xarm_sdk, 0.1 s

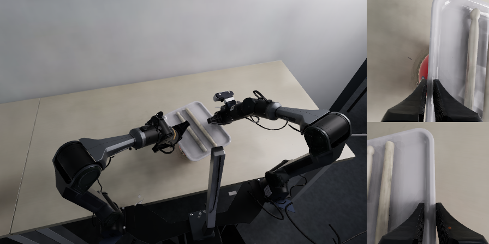R 287 -148 140, 48 38 -79, 31 -92 -26, 14. L 227 34 140, 44 -26 -86, 30 -86 41, 7. Camera -292 105 895, 61 -12 -78, -20 -98 0
right.set_servo_cartesian([286.9, -148.0, 140.0, -162.1, -33.5, 8.4])
right.set_gripper_position(123)
left.set_servo_cartesian([227.3, 34.0, 140.2, 154.4, -17.6, 27.3])
left.set_gripper_position(66)

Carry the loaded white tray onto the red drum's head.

right.set_servo_cartesian([283.3, -146.5, 123.7, -162.0, -32.2, 7.9])
right.set_gripper_position(0)
left.set_servo_cartesian([224.7, 35.5, 125.9, 154.9, -17.5, 26.9])
left.set_gripper_position(0)
